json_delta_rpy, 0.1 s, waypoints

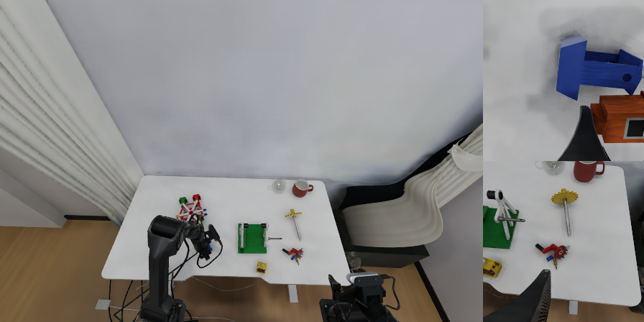R 93 -302 346, 75 6 -66, 9 -100 2, 100. L 264 229 56, 0 -3 -100, -82 -57 2, 52. Camera -63 62 1103, 66 -1 -75, 1 -100 2

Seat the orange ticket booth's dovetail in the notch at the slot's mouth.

{"right": {"position": {"x": 0.1, "y": -0.2, "z": 0.2}, "rotation": {"roll": -0.1, "pitch": 0.0, "yaw": 0.0}}, "left": {"position": {"x": -6.0, "y": 2.7, "z": 5.8}, "rotation": {"roll": 0.8, "pitch": 1.8, "yaw": 0.2}, "grip": 0.12}}
